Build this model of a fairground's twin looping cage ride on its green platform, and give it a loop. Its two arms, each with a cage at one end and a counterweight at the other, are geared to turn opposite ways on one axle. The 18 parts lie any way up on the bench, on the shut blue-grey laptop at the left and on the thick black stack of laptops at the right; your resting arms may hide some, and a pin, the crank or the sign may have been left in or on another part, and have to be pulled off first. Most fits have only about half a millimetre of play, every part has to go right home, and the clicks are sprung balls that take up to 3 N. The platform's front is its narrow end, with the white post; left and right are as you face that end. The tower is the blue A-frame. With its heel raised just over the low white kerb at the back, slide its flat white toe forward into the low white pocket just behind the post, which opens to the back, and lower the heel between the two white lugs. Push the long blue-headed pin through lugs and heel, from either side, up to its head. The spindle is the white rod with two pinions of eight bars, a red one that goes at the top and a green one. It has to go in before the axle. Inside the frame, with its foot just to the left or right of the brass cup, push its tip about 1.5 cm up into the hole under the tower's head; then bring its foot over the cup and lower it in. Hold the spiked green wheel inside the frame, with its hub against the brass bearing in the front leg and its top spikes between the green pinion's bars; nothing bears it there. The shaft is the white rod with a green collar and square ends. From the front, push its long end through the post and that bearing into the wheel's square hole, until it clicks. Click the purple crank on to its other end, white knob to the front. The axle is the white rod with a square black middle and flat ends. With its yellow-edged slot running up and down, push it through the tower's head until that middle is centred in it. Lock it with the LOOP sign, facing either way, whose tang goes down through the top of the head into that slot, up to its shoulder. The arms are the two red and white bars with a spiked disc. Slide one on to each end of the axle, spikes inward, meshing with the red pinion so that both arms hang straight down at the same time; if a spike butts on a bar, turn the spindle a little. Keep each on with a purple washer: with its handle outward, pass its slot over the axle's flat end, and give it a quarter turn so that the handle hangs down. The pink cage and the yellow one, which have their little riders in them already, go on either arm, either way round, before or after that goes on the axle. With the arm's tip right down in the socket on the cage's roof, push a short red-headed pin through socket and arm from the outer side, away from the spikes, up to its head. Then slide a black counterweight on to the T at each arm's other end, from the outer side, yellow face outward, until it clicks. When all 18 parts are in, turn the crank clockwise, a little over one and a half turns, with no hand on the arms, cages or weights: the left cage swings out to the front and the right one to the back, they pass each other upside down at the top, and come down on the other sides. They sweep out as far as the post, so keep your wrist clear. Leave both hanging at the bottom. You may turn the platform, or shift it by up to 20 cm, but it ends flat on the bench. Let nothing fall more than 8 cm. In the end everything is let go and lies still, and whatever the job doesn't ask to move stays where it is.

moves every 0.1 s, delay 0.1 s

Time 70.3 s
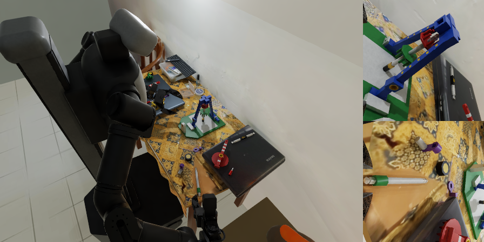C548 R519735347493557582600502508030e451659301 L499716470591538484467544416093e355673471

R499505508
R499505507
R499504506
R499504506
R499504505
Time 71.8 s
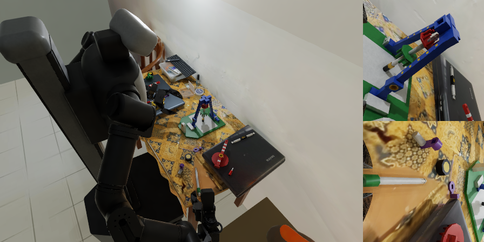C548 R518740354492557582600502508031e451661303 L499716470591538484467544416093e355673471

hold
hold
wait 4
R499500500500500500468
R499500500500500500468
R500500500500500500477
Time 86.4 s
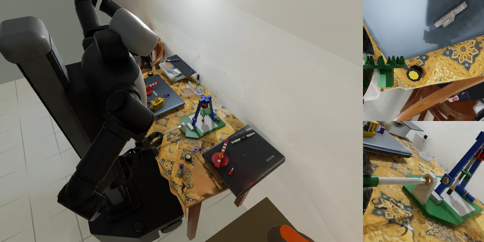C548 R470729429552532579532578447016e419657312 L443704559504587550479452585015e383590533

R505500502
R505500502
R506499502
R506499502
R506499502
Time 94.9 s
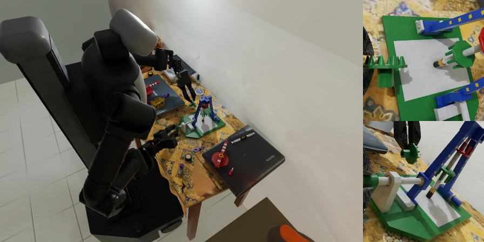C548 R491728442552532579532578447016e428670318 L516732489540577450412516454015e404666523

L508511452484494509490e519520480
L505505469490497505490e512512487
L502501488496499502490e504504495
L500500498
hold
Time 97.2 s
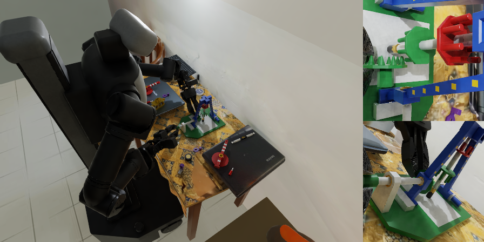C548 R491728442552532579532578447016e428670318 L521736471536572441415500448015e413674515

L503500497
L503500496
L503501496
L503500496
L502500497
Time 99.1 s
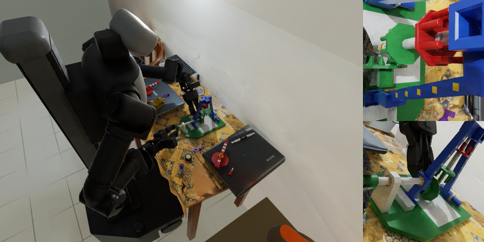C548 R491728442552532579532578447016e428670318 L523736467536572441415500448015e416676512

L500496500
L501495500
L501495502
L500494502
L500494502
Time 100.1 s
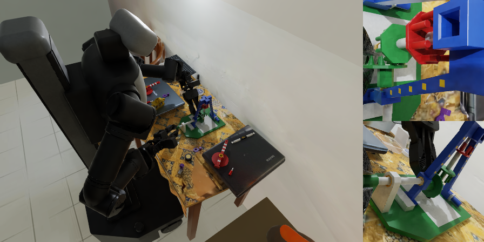C548 R491728442552532579532578447016e428670318 L523733466536572441415500448015e416675513

L501494502
L501495501
L500496501
L500497501
L500498502
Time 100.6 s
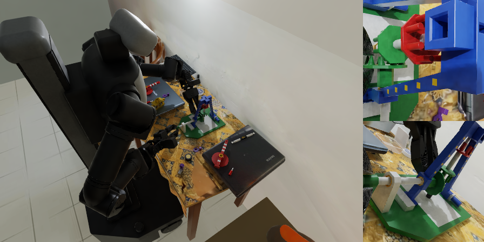C548 R491728442552532579532578447016e428670318 L523731466536572441415500448015e416675513

hold
hold
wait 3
R500500500496500498490
R500500500491500495490
R500500500490500493490
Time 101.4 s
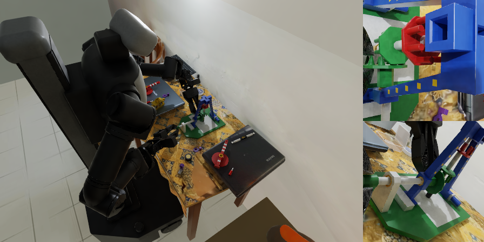C548 R491728442553535577535574442016e428670318 L523731467536572441415500448015e416675514

R500500500490500494490
R501500501494500497490
R502500502
R503500502
R503500502
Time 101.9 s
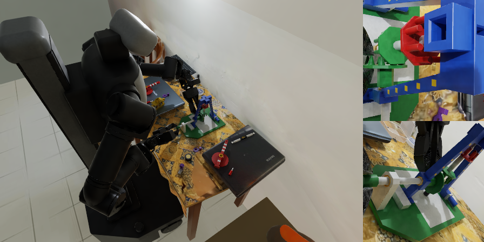C548 R492728442555539574539566436016e428670319 L523731467536572441415500448015e416675514

R504500502
R504500502
R504500502
R504500503
R504500503
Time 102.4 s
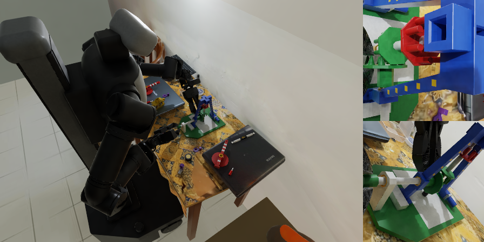C548 R493728443555539574539566436016e429671319 L523731467537572441415501448015e416675514

R500500500 L500500500
R500500500 L500500500
hold
hold
hold
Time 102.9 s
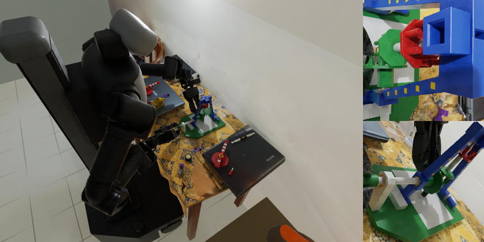C548 R493728443555539574539566436016e429671320 L524731467536572441415500448015e416674514

R499500499
R497500498 L499500499
R496500498
R496500498
R496500497 L499500499
R496500498
R498500499
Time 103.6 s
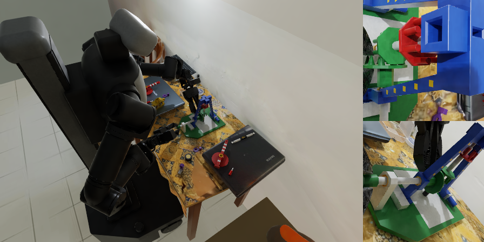C548 R492728443555539574539566436016e428671319 L523731467536572441414500448015e416674514

hold
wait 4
R499500500504500502490
R500500500508500505490
R500501500509500506490
R500500500509500505490
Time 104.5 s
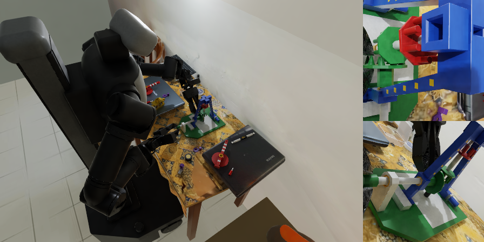C548 R492728443553535577535574442016e429670319 L523731467536572441415500448015e416674514

R501500500505500503490
R503500501
R504500502
R505500503
R505500503
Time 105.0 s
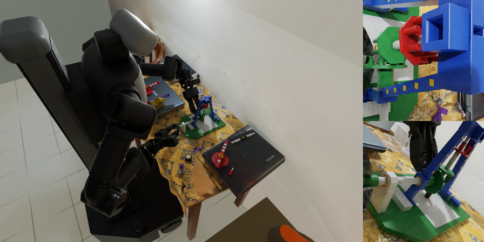C548 R493728443552533579533577446016e429671319 L523731467536572441415500448015e416674514

R505500503
R504500503
R505500503 L499500498
R500500500 L500500500
R500500500 L500500500
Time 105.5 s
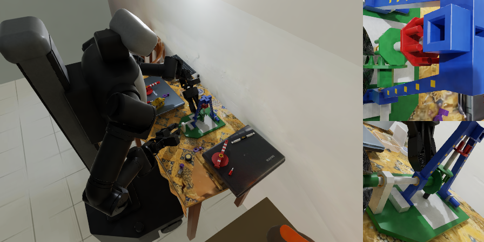C548 R494728444552533579533577446016e430672320 L523731467536572441415500448015e416674514

hold
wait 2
R502500501
R503500502
R504500503 L500500500
R505500503
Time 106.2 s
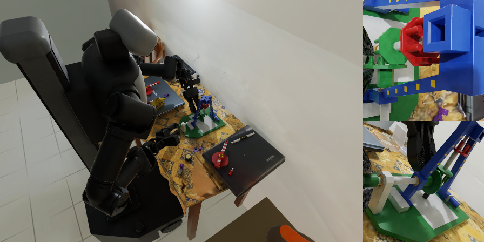C548 R494728444552533579533577446016e430672320 L524731467537572441415501448015e416674514

R505500503
R505500502 L497500498
R500500500 L500500500500500500490
R500500500
hold
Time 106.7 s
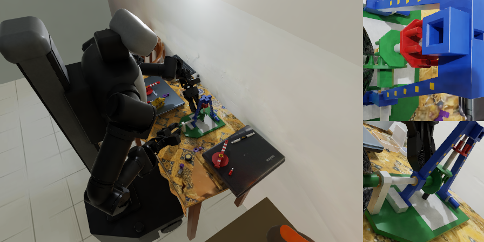C548 R495728445552533579533577446016e431673320 L524731468537572442415501447015e416674514

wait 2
R502500500 L498500499
R503500501 L497500498
R503500502 L496500497
R504500502 L495500496
R504500501 L495500496
R500500500 L500500500500500500490
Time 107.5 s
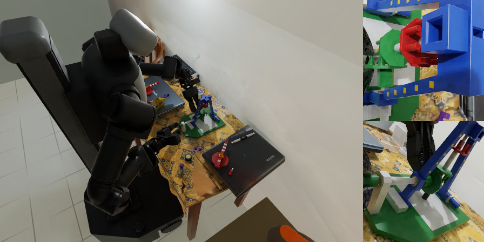C548 R495728445551533579533577446016e431673321 L524731469538573443416502446015e415674514

hold
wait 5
R502500501 L498500499
R503500501 L497500498
R503500502 L496500497
R504500502 L495500497
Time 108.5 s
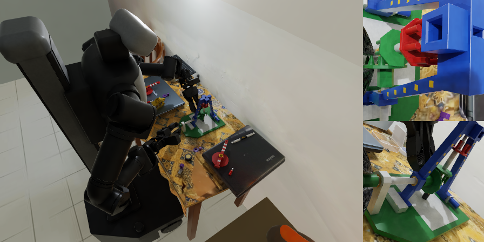C548 R495728446552533579533577446016e430673321 L524731469539573443416503446015e415674514

R500500500 L500500500
R500500500 L500500500500500500490
hold
hold
hold
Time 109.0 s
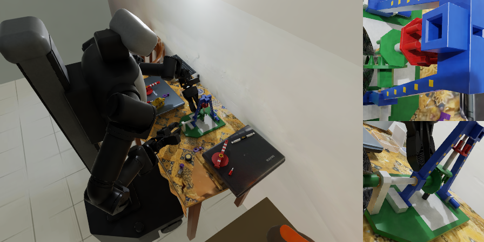C548 R495728446552533579533577446016e430673321 L524731469539573443416503446015e415674514

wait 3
R501500500 L498500499
R502500501 L497500498
R503500502 L496500497
R504500502 L495500497
R500500500 L500500500500500500490
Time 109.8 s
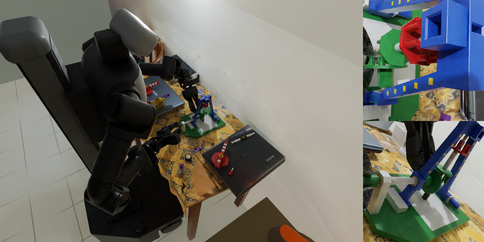C548 R495728446552533579533577446016e430673321 L524731469540573444417504445015e414674514

R500500500 L500500500
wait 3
R501500500 L498500499
R502500501 L497500498
R503500502 L496500497
R504500502 L495500497
R504500501 L495500496
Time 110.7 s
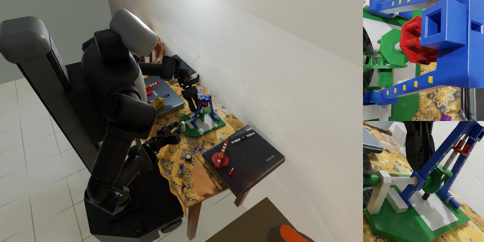C548 R495728447552533579533577446016e430673322 L523730470541573445417505444015e413674514

R500500500 L500500500500500500490
hold
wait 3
R501500501 L498500499
R502500501 L497500498
R503500501 L495500497
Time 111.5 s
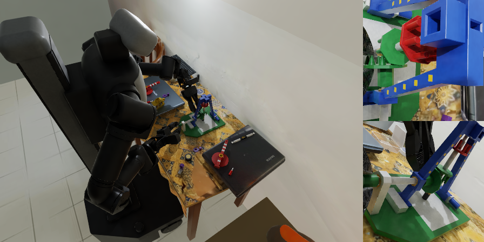C548 R495728447552533579533577446016e430673322 L523730470542573446417505444015e413674515

R504500502 L495500497
R500500500 L500500500500500500490
R500500500 L500500500
hold
hold
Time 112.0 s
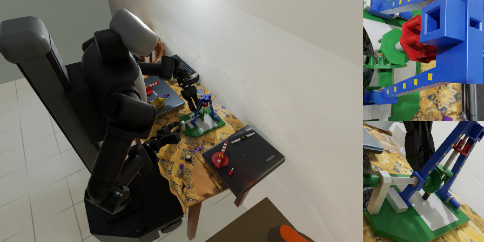C548 R495728447552533579533577446016e430674322 L523730470542573446418506444015e412674515

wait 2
R501500500 L498500499
R502500501 L497500498
R503500501 L495500497
R504500502 L495500496
R504500501 L495500496
R500500500 L500500500500500500490
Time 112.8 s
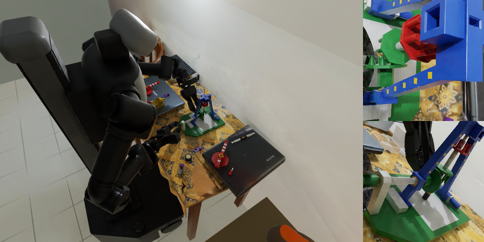C548 R495728448551533579533577446016e430674322 L523730471543573447418507443015e412674515

hold
hold
hold
hold
L500500499500503503490
L501501499500507506490
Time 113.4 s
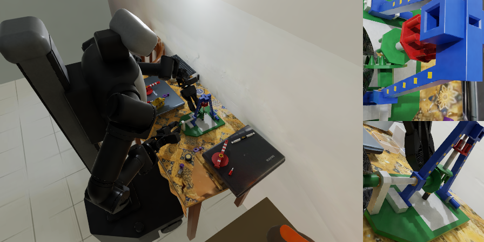C548 R495728448552533579533577446016e430674322 L523730471542574447417506444015e413674515

L501501498500508507490
L502501499501508507490
L502500499501505504490
L503500501
L502500501
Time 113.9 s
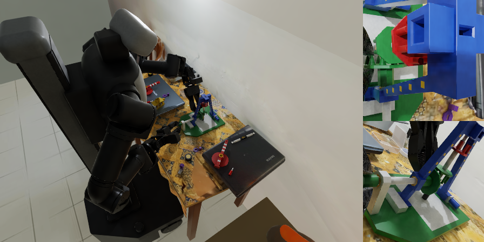C548 R495728448552533579533577446016e430674322 L523730470529577443412499453015e421672516

L502500501
L502500501
L502500501
L502500501
L502500501
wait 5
R502500501 L499500499
R503500501 L497500498
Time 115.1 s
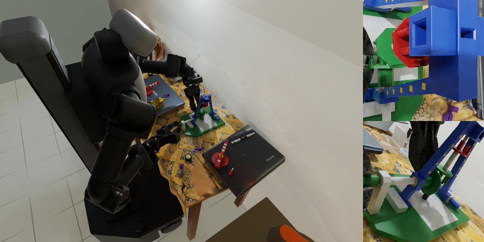C548 R495728448552533579533577446016e430674322 L523730470529577444412499453015e421672516

R504500502 L496500497
R503500501 L495501497
R502500501 L496501497
R500500500 L500500500
hold
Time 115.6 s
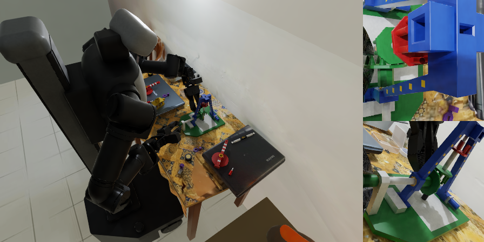C548 R495728448552533579533577446016e430674323 L523730470530577444412500452015e420672516

hold
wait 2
L498500499
L497500498
L497500498
L497500498
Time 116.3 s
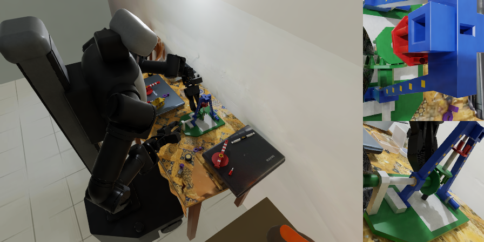C548 R495728448552533579533577446016e430674323 L523730470530577444412500452015e420672516

L498500499
L498500499
L498500499
L498500499
L498500499
L498500499
L498500499
R500500500500500500519 L498500499500500500519
R500500500500500500519 L498500499500500500519
R500500500500500500517 L499500499500500500516
R498500502500500500507 L500501501501500500507
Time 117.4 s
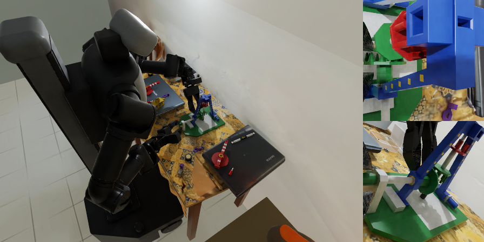C548 R496728448552533579533577445032e430674323 L522730469530577444412499453031e420672516

R498500502
R498499502
R498499502 L501500502
R498499502 L501500502
R496497500 L500495505
R495496497 L498490508
R494495495 L498487511
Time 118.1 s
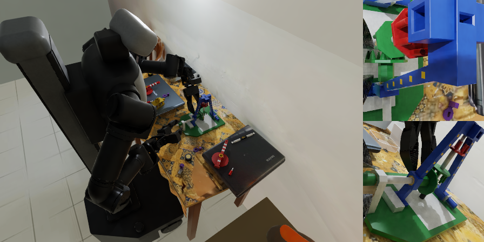C548 R496728447553533578533577445034e430674322 L521729470529578444412499453033e419671517

R494496495 L498487511
R495495495 L498487511
R495496495 L498487510
R495496495 L498487511
R495496495 L498487510
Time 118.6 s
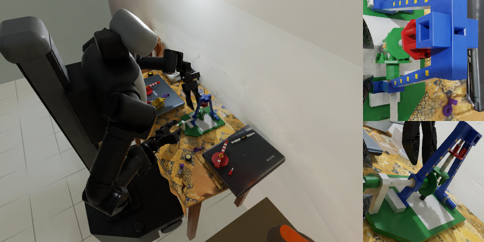C548 R493725445552533578533577445034e429671319 L519723474529578444412499453033e417669520

R497497497 L500492507
R497497497 L500493506
R497497497 L498492506
R496497497 L498490508
R497497497 L499491507
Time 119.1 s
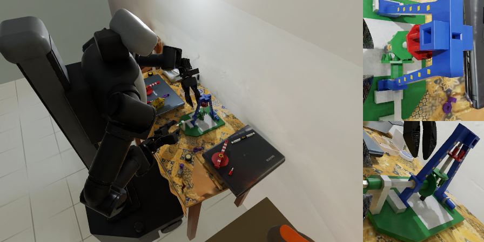C548 R492724443552533578533577445034e429670318 L517719477529578444412499453033e416667522

R497497497 L500492507
R497498497 L500493506
R497498497 L500493506
R497498498 L499494505
R498498498 L500494505
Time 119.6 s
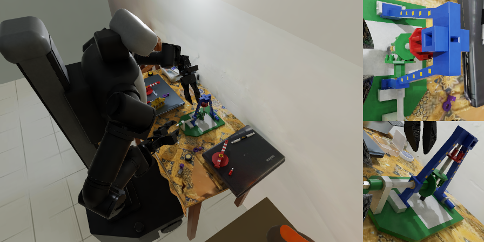C548 R491723442552533578533577445034e429668316 L517717479529578444412499453033e415665523

R498498498 L500495505
R498498498 L500495505
R497498499 L500495504
R498499499 L500495504
R498499499 L500495504
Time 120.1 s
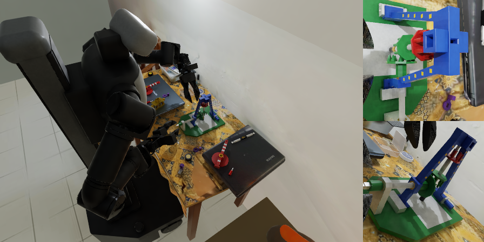C548 R491722441552533578533577445034e429667315 L516715481529578444412499453033e414665524

R498498498 L501495504
R498498498 L501496504
R498499499 L500496504
R497499499 L500495504
R497498499 L500495503
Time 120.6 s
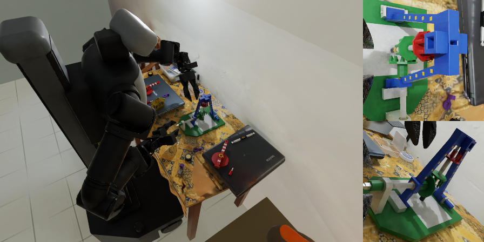C548 R491722440552533578533577445034e428667315 L515713482529578444412499453033e413664525

R497498499 L500496504
R498499499 L500496503
L501497502
L501498501
L501499502
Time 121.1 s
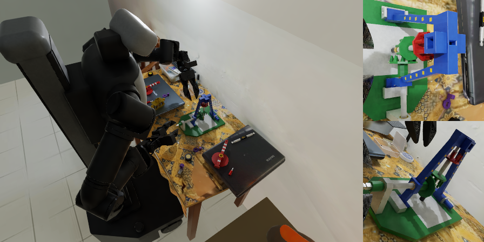C548 R490721440552533578533577445034e430667315 L515712483529578444412500453033e413663525

L501499502
L501499502
L501499501
L501499501
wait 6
R505501500499499500500e505502499
R521506502497498499500e515508500
R545508503493498497500e528517503
R566504503490499495500e541522506
R582494502489498492500e551522507
R591481502489498490500e558520509
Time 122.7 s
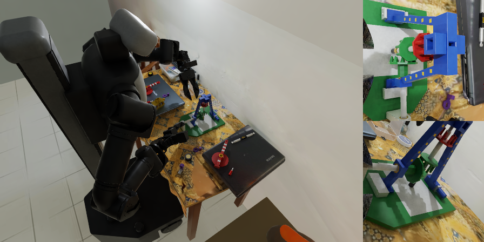C548 R511726441549543575538568437034e444672316 L515712483529578444412500453033e413663525

R595467499488499488500e562515510
R589454497488499488500e561508511
R581445494489500487500e557502510
R568443492491500487500e548498509
R549452493494500489500e536496507
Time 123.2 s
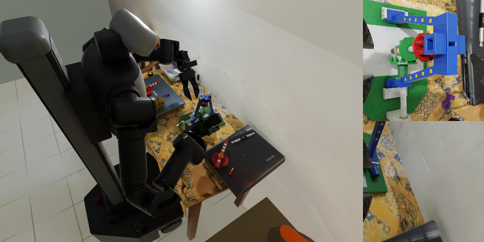C548 R547710439555549567548547426034e468677320 L515712483529578444412500453033e413663525

R531467495497501493500e522497504
R513486498498500497500e510498502
R504496499
R502499499
hold
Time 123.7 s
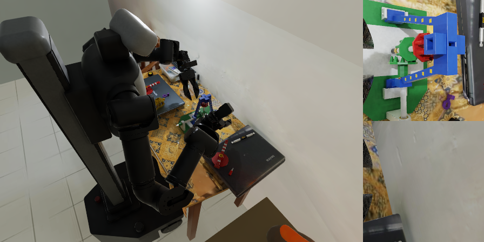C548 R558699437559548565552539424034e478676322 L515712483529578444412500453033e413663525

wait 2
R507519492492502501500e506500504
R521559470474505501500e521499510
R533580447461508500500e532496514
R530559450466507499500e528495512
R516522478485502499500e515497507
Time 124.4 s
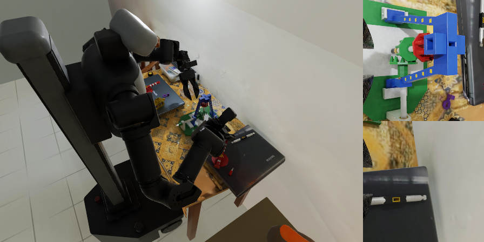C548 R568724419563570533544502410034e485675325 L515712483529578444412500453033e413663525

R505502497
hold
hold
hold
hold
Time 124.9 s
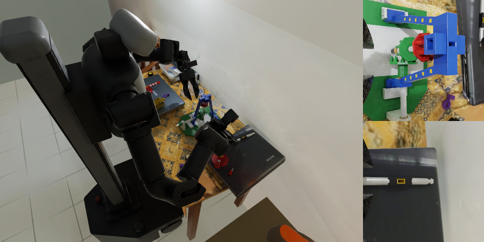C548 R569725419564570531544500410034e488675326 L515712483529578444412500453033e413663525

R502502501500500500494
R503504501500500500494
R504505502500500500495
R503504503
R503503502
R503503502500500500495
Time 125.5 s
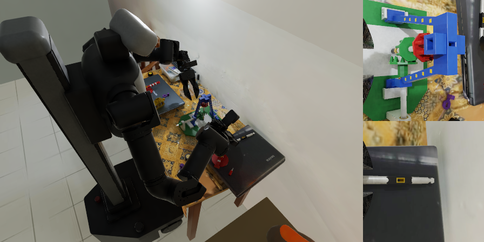C548 R570727419563571531544500410029e488675327 L515712483529578444412500453033e413663525

R503503502500500500495
R502503503
R503503503
R503503503
R503503503
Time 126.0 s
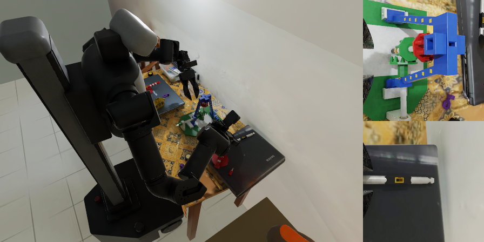C548 R572728419563571531544500410024e489675328 L515712483529578444412500453033e413663525

R503503503
R503504503
R503503502
R501501502
hold
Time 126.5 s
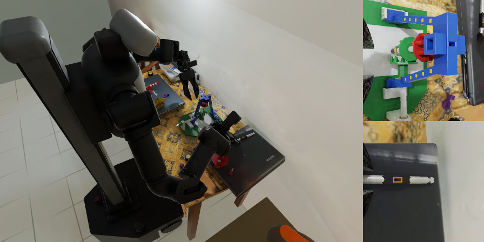C548 R573730420563571531544500410024e489676329 L515712483529578444412500453033e413663525

hold
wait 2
R500500500500500500475
R500500500500500500475
R500500500500500500484
R500500500500500500489
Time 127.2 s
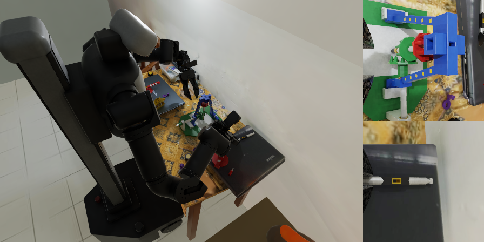C548 R573729420563571532545500410012e490675329 L515712483529578444412500453033e413663525

R500500500500500500489
R500500500500500500489
R500477500
R500453500
R505436501
R506435501
R505460501
